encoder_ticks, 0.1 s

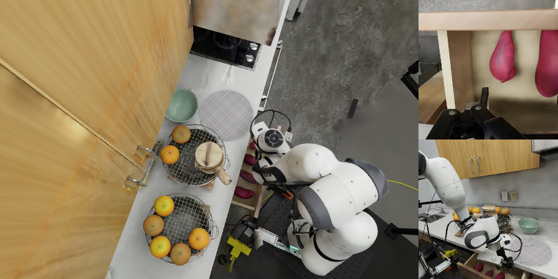R joints -5 13 -19 -155 -8 176 -38, 395 -192 168, 9 -14 -99, -37 91 -16, 72. Camera 353 220 1510, 18 -20 -96, -76 -65 0
1990,2195,1829,286,1962,4051,1616,72

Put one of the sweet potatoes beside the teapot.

1947,2275,1876,344,1992,4064,1613,72
